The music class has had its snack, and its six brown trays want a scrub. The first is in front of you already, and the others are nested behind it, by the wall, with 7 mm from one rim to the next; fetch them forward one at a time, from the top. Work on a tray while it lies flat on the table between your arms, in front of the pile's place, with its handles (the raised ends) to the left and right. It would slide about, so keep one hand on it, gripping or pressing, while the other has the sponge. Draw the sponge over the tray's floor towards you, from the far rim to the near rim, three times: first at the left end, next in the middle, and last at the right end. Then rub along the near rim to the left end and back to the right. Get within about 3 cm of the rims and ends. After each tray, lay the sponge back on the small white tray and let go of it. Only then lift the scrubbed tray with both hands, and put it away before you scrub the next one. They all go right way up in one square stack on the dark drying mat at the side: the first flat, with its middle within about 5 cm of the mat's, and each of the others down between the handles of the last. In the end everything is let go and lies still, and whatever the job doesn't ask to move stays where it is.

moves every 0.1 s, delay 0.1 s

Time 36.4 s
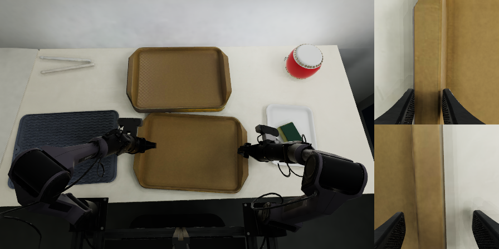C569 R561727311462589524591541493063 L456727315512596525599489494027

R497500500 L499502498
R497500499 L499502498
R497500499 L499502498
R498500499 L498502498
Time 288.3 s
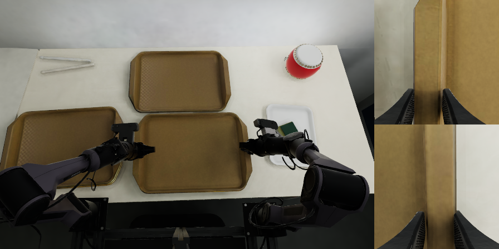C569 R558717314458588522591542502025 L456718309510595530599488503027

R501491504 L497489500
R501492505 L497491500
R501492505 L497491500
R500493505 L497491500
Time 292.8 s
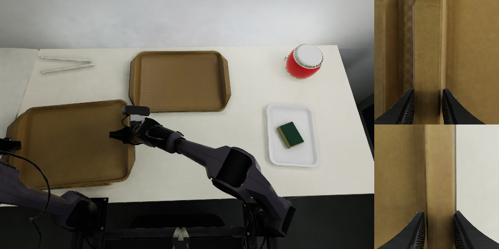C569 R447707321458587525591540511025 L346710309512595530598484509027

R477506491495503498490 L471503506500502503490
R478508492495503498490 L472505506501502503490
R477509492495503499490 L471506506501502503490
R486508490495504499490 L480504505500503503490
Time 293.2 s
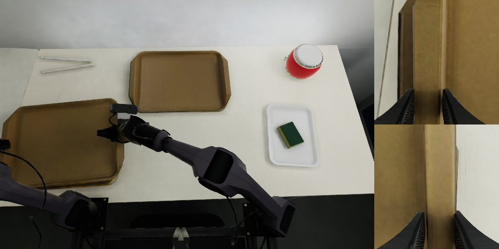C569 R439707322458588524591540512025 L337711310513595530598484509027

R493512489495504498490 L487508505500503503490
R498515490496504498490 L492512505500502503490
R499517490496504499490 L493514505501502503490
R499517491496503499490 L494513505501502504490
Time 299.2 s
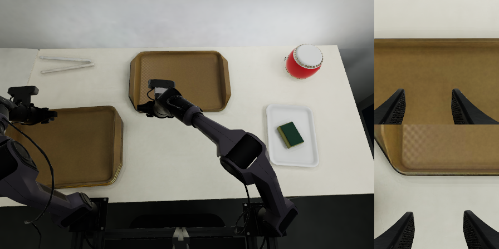C569 R478705346478593528598521505046 L375708338504595530600494505046

R539498524502500493500 L533499525501500504500
R540499524502500493500 L533499525501500504500
R539499524502500493500 L533499525501499504500
R539498524502500494500 L532498527502499504500
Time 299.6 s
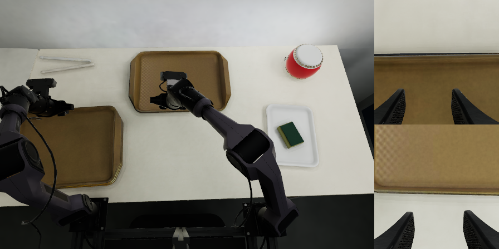C569 R490705354484594530599515505046 L387708344501596529600497504046

R539498523502500494500 L531496529503500504500
R539497523502500493500 L531497530503500504500
R539498523502500493500 L532499530502500503500
R539497524502500493500 L533500530502500503500
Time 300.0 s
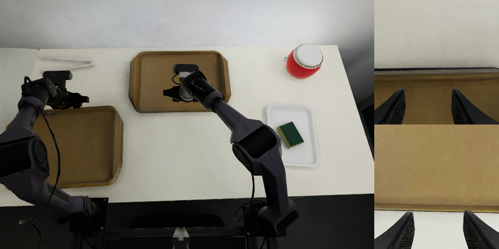C569 R503705361490595531599509505046 L398706352498595530600501504046

R538496525502500494500 L533499529502500503500
R537496526502500494500 L534500528501500503500
R537499526502500493500 L534500527500500503500
R537501525502500493500 L535501526500500503500
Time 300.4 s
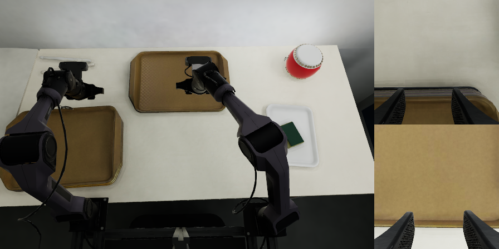C569 R514702369495594533600504505046 L410705361495594532600504504046

R538502525502500493500 L535501525
R538501525502500493500 L535500525500500503500
R538500525501501493500 L535500524500500503500
R538500525501501493500 L535500524500501503500
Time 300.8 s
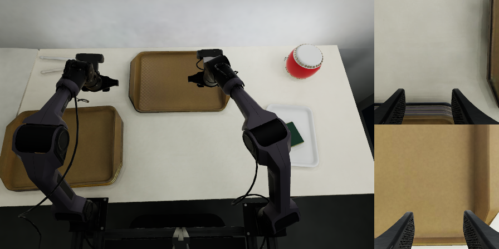C569 R526702377500593536600498504046 L421705369492594533600507504046

R538500524501500493500 L535500524500501503500
R538501524501500493500 L535500525500501503500
R526502516501500495500 L523501516
R524502515500500495500 L521501514
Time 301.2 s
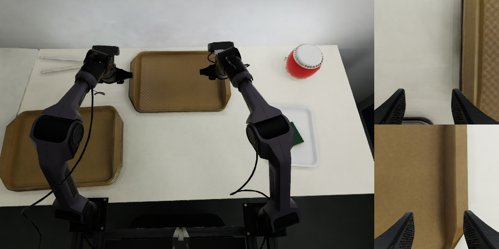C569 R537702384506593537600492503046 L433704376490594533600509502046

R523501515500500495500 L520501514500500502500
R523501515500500495500 L521501515
R518501510500501496500 L517502510
R511502505 L514502508500500502500
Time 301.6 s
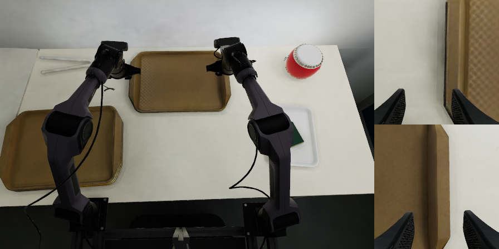C569 R543701388509592537599489503046 L438704380489594533599510503046

R505502501 L511502508
R503502501 L511502509
R503503501 L511502508
R503503501 L510502507500501502500
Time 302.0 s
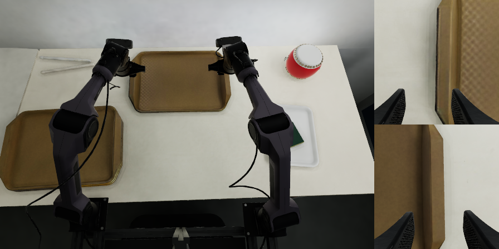C569 R544701388510592537599488503046 L441703383488594533599511503046

R503502500 L510502506
R502501500 L510502506
L510501505
L507502504
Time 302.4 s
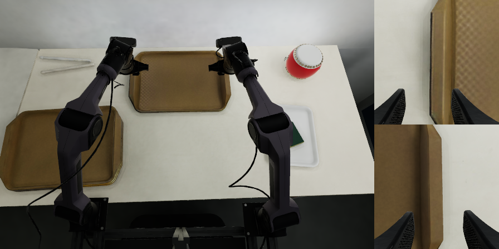C569 R544702388511592537599487503046 L444703384488594533599512503046

L504502502
L503503501
L503503501
L502502501
L503502501
L502502501
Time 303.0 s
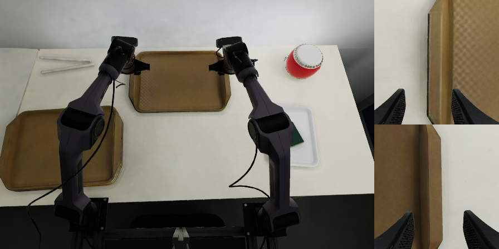C569 R545702388511592537599487503046 L445704384487594533599513503046

L502501501
L501500501
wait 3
R500512506 L499511506
R501523511 L499522511
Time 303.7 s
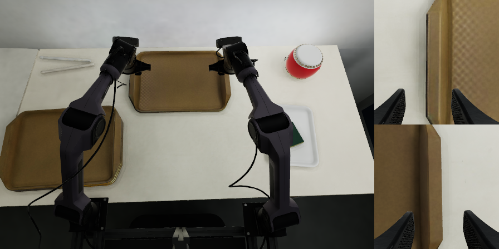C569 R545702388511592537599487503046 L445704385487593533599513502046

R501532516 L498530515
R501534518 L497533517
R500532519 L496532517
R499531519503499501500 L495531517
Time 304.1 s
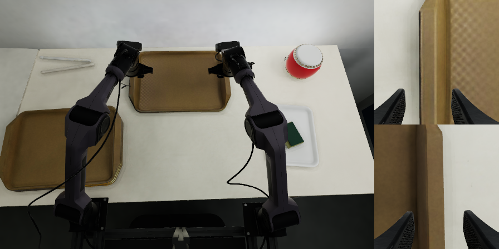C569 R546715392511593535599487503046 L446716388487594531599514501046

R499529515503499501500 L495529514
R499526511503499501500 L495526510
R500521508 L496521507
R499512505 L496513504
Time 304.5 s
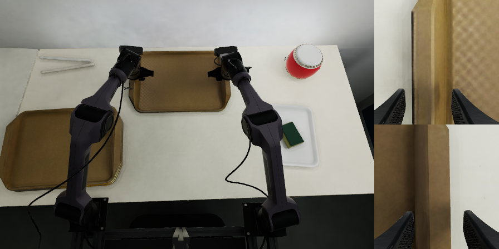C569 R546725395511593536599487503046 L445725391487594533599513502046

R500506503 L496508502
R500502502 L496504501
L496503501
L496503501
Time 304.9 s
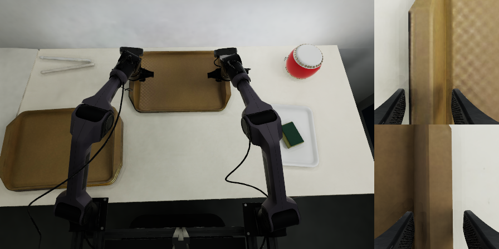C569 R546726396511592537599487504046 L445726391487593533599513502046

L496503501
L497503500
L498502500
hold
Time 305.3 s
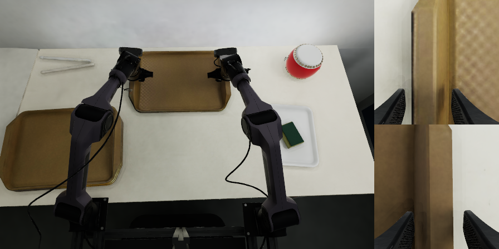C569 R546726396510592537599487504046 L444727392487593533599513502046

hold
hold
R500500500500500500460 L500500500500500500460
R499500500500500500460 L500500500500500500460
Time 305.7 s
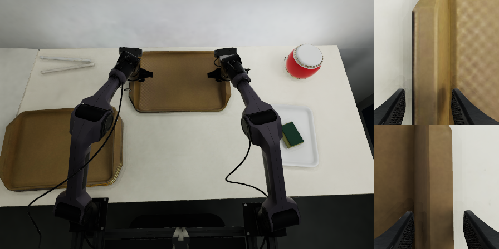C569 R546726396510592537599487504031 L444727392487593533599513502030

R500500500500500500470 L501500500500500500470
R500500500500500500472 L501500500500500500472
R499500500500500500472 L501500500500500500472
R500500500500500500472 L501500500500500500472
R500495500 L501495500
R500490500 L500490500
R500482499 L500483499
R500475499 L500475499
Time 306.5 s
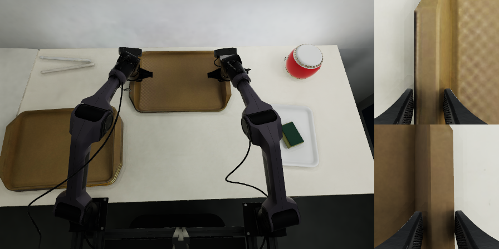C569 R546726396510592537599487503029 L444727392487593533599513502030

R500476500 L500476500
R499478501 L500478501
R499481503 L500481502
R499482503 L500483502
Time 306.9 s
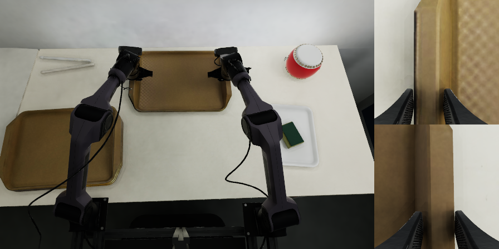C569 R546725395511593535599488503029 L444725391487594532599513501030

R499483503 L500484502
R499483503 L500484502
R499485503 L500486501
R499490502 L500490501
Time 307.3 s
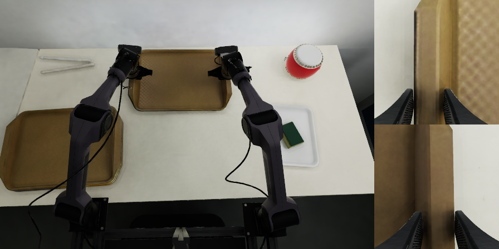C569 R546721396511593536599487503029 L444722392487594533599513502030

R499495501 L500496501
hold
hold
hold
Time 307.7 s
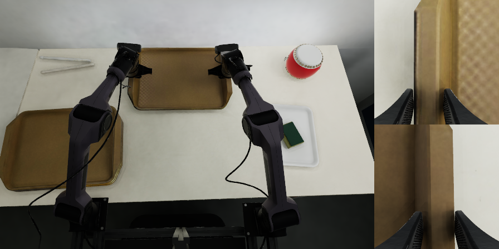C569 R546720396511592537599488503029 L444721392487593533599513502030

R502501487 L502502486
R504501473 L505503472
R506502464 L506504463
R506503462 L505504463
R506503462 L505503463
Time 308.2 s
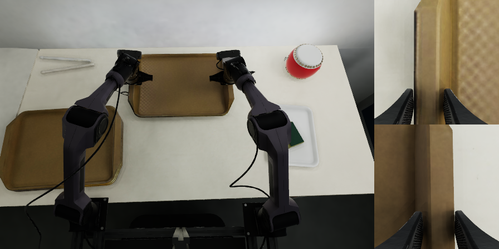C569 R548720385510593536599488504029 L446721380487594531599513503030

R506503461 L505503462
R506504461 L506503461
R506504460 L505504461
R506505460 L505505461
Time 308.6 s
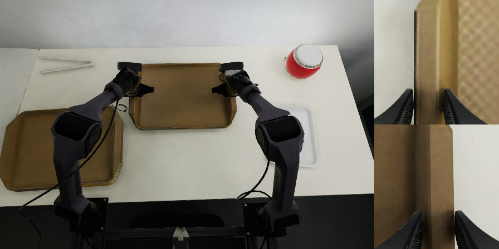C569 R549719371510592537599488504029 L447720366487594533599513503030

R507505459 L505505460
R507505459499500500490 L505505459
R507506458 L505505459
R507506457 L504506459
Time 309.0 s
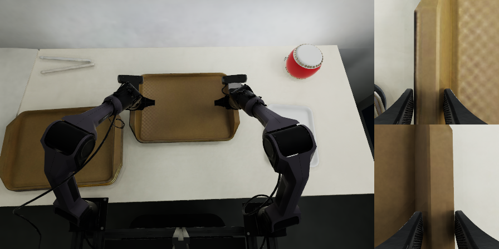C569 R551719358510592538599488504029 L449720353487593533599513503030

R507506457 L505506459499501501490
R507506457 L504506458
R507507457 L504506458
R507507456 L503506456
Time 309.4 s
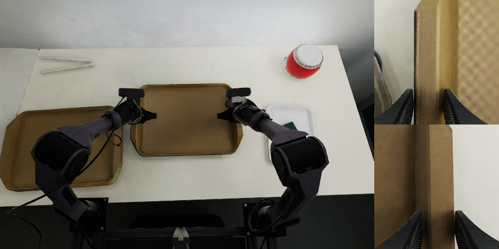C569 R553719344510592538599488503029 L451720340487593534599513503030

R508507456 L503506456
R508507456 L503506456
R508507456 L503506456
R509507455497501499490 L503506456
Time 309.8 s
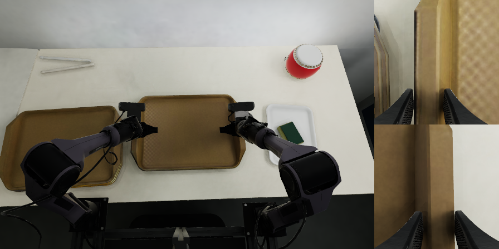C569 R555719331510592539599488503029 L453720326487593534599512504030

R509507455497501499490 L503506456
R506507468497501499490 L501506470
R505507471 L499505472
R505507472 L499504473
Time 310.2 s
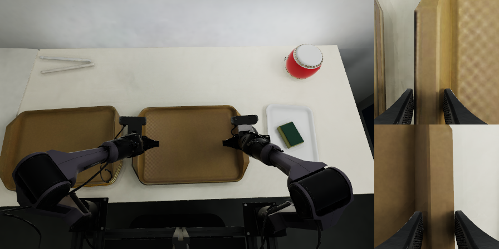C569 R557719321510592539599488504029 L455720315488593534599512504029

R506507470 L499504472498501502490
R505507477 L498505480498501502490
R503512486 L497510487498501502490
R502516491 L496515491498500502490
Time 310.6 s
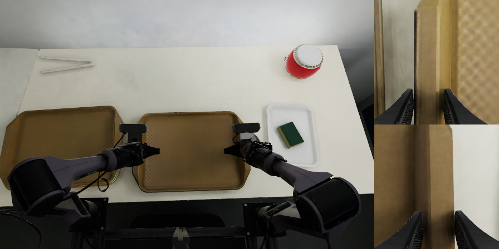C569 R557719314510592539599488503029 L455720309488593534599511504029

R502518492 L496517493498500503490
R503519492497501498490 L496518493498501503490
R503519492497501498490 L497518493498501502490
R502517492497501498490 L496517494498501502490
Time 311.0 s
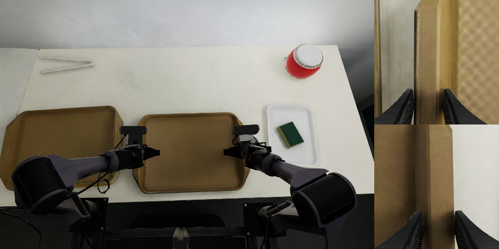C569 R557722315509591540599488504029 L455723309488593535599512504029

R502517492497501499490 L497517494498501502490
R502517492496501499490 L497516494498502502490
R502514492496501499534 L497514494498501502534
R503511492496501499534 L497511494498501502534
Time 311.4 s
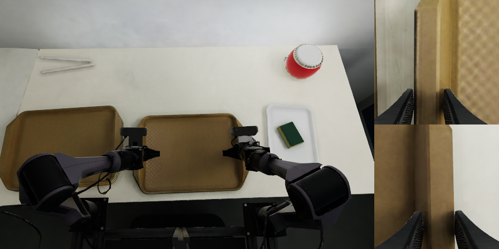C569 R557725315509591540599488504035 L455726309488593535599511505035

R503510491496501499526 L497509494498502502527
R504510491496501498507 L497509494497502503507
R504510491496502498500 L497510493497502503500
R505510491496502498500 L497509493497503503500
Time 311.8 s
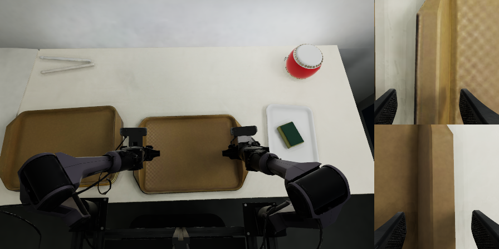C569 R556725315509591540599489505061 L455726309487593535599512505062

R505508492497502498500 L497507495498502502500
R504505494 L497505496
R503503497 L497504497
R502501499 L498502498
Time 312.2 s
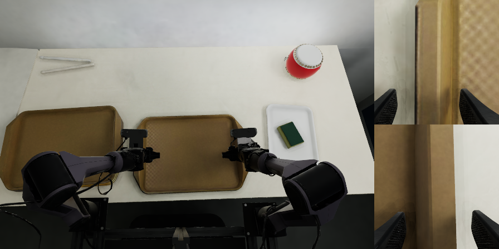C569 R557727313510592538599488504061 L454728308486593534599513504062

R502500499
hold
hold
hold
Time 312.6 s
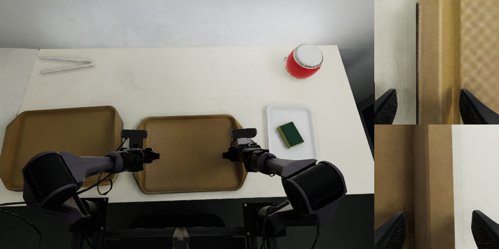C569 R557727313511592537599487504061 L454728307486593534599514503062

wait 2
R500486500 L501495500
R500472500 L503490500
R511470504499498501500 L503488500
R521474509498495503500 L503487502
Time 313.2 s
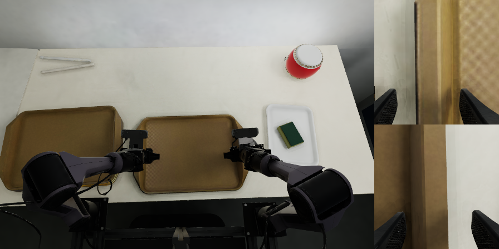C569 R559722312511593536599486504061 L454727307486593534599514502062

R531483512498493503509 L503489503500498498495
R534488514499492503509 L504492504500498496495
R536490516500491503508 L503494504500498494491
R536490518501491503505 L504494505501498493493
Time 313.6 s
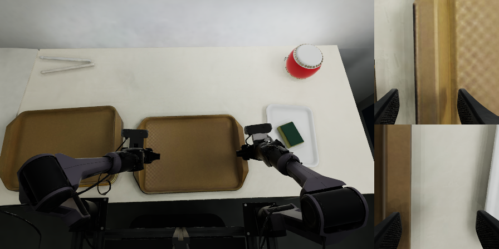C569 R571719312507595530599490511072 L455725307487594533599513502054

R537489520501491503507 L504495505501498492492
R538491518500491503505 L503497503501498492495
R540492517499491502507 L501498502500498492500
R540493516499491502505 L500498502500499492500
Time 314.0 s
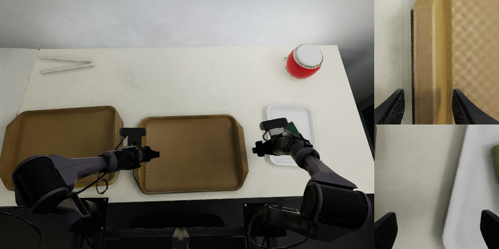C569 R583717316499596528598495520081 L456725308494594533600505502047

R541493516499492502506 L500497503500499492500
R542494515499492502500 L500497503500499493500
R540494514499493501507 L500497503500498493500
R535494512499494501505 L499497502501498494500
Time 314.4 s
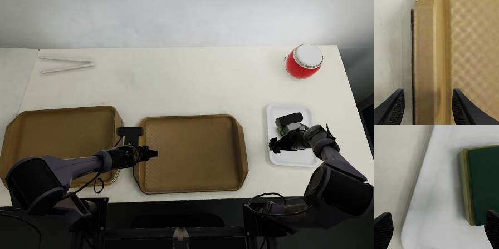C569 R596716319494597525596498528089 L455725308500595532600499502047

R530494510499495500500 L499497502501498494500
R520496507500497500500 L500497502501499496500
R518497506500497499505 L500497502500499496500
R517497506500497499505 L500497502500499496500
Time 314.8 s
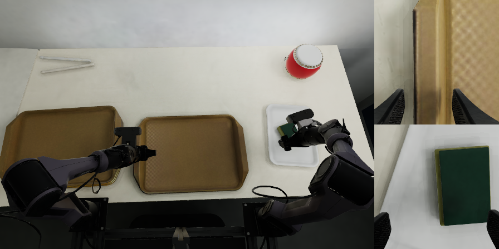C569 R602715321491597523595501532093 L455725308504595532600495502047

R518496507 L499497502500498496500
R517496506 L500497502501499497500
R516496505500498499500 L499498501
R515497505 L499499501500500498500
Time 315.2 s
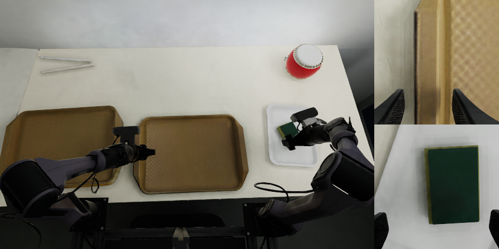C569 R606715322490597522594502533095 L455725309506594532600492504047

R515497505500498499500
R514497505
R512497504
R509497504
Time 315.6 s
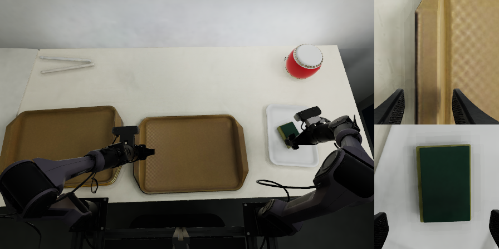C569 R609715322489597521594503535095 L455725309507594532600491503047

R508497503
R507497503
R507497503
R507497504
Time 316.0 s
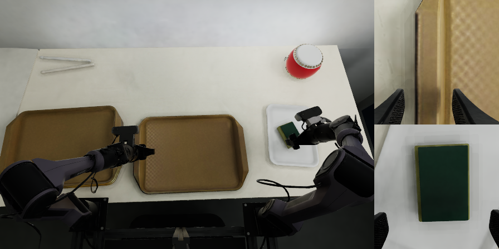C569 R609714323489597521594503535095 L455725309508594532600491504047

R506498503
R504499502
R502500501
hold
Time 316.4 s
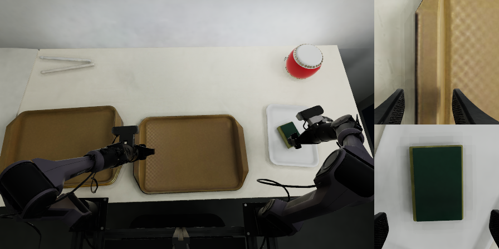C569 R610714323490597522594502535095 L455725309508594532599491504047

hold
R501514501500499500488 L500505500500500499500
R501528501500499500488 L500511501
R501538500501499499494 L500510501
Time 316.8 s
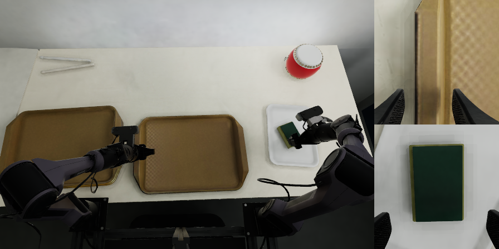C569 R611717323490597521593502537084 L455725309509594532599489504047

R499542500 L500508500
R498528499 L499504500
R498514500 L499504499
R497504500 L499503499
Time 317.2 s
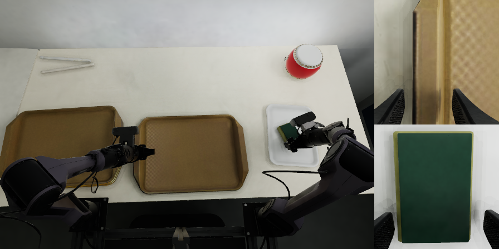C569 R611727323491597522593500538084 L455726309510594533599489504047

R497502499 L499503499
R496502498 L499503499
R496502498 L499502500
R497502498
